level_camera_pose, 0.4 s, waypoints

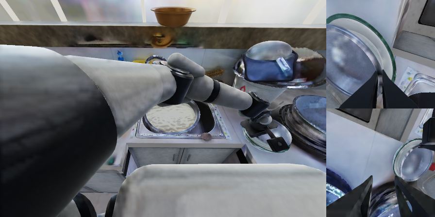R 502 348 111, -12 94 31, -33 -33 88, 40. L 410 448 277, 36 93 6, -91 37 -17, 6. Base. Camera 533, 0 72 70, 100 -1 0
R625587278488594531467467588040 L602612319536593506409537483006 B500500500

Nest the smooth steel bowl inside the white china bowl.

L602614320536593506408536482000
